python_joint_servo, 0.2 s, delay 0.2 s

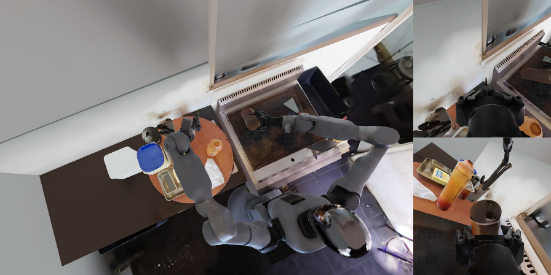R joints -130 -39 87 107 54 -1 -10, 572 -16 165, 53 76 -38, 73 -19 65, 76. L joints 99 59 -42 -61 -109 31 57, 666 276 314, 50 -46 -73, -68 -74 0, 4. Camera 321 371 1345, 21 -9 -97, -40 -92 0
right.servo_j([-2.276, -0.676, 1.526, 1.869, 0.948, -0.010, -0.167])
right.gripper.move(0.076)
left.servo_j([1.728, 1.030, -0.725, -1.066, -1.903, 0.538, 0.989])
left.gripper.move(0.004)

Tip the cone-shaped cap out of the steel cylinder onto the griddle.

right.servo_j([-2.343, -0.550, 1.381, 1.969, 0.213, 0.057, 0.113])
right.gripper.move(0.035)
left.gripper.move(0.000)
